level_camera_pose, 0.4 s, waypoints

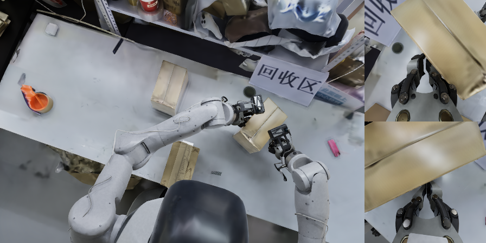R 369 1081 175, -27 71 64, 92 -1 40, 0. L 276 1065 262, 69 71 13, 17 1 -98, 0. Camera 1206, 0 98 22, 100 0 0
R592770294473571564592499540000 L569766315569571513517501402000

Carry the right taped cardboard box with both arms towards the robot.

R606772288472571565592500540001 L584768306570570511515500401000
